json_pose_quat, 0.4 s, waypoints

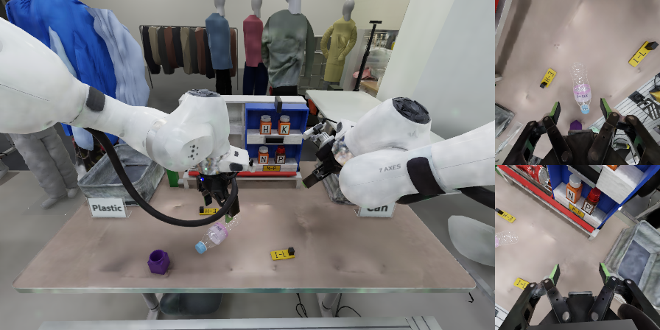R 480 -213 158, 52 19 -83, 59 -78 19, 87. L 385 81 100, 4 -2 -100, -70 -71 -1, 87. Camera -58 15 561, 83 -3 -55, -2 -100 2
{"right": {"position": [0.480, -0.213, 0.158], "rotation": [0.000, -0.899, -0.329, -0.291], "gripper": 0.087}, "left": {"position": [0.385, 0.081, 0.100], "rotation": [0.004, 0.925, -0.380, 0.021], "gripper": 0.087}}

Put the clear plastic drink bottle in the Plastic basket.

{"left": {"position": [0.379, 0.067, 0.088], "rotation": [0.003, 0.921, -0.390, -0.002]}}
